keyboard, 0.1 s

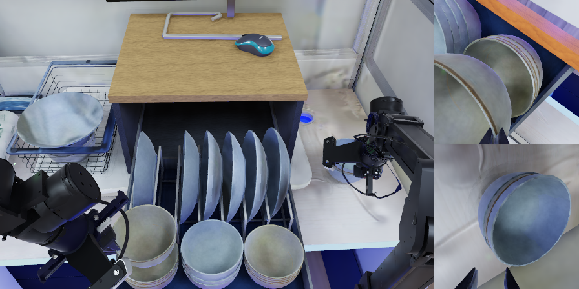R 348 669 617, 8 87 49, 13 -49 86, 22. L -164 566 333, 41 87 27, -72 49 -49, 4. Camera 741, 1 70 71, 100 -1 0

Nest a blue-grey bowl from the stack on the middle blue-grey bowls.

R> a1 f5 w4 L> f5 x4
